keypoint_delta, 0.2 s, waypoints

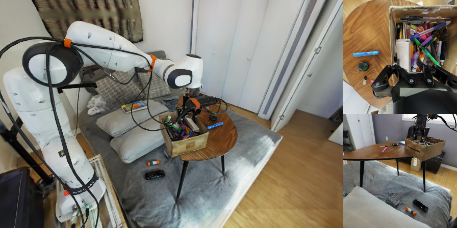R 94 481 613, 0 100 1, -95 0 -32, 57. Camera 575, 0 58 82, 100 0 0

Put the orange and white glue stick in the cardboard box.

R495464504505499498496499497
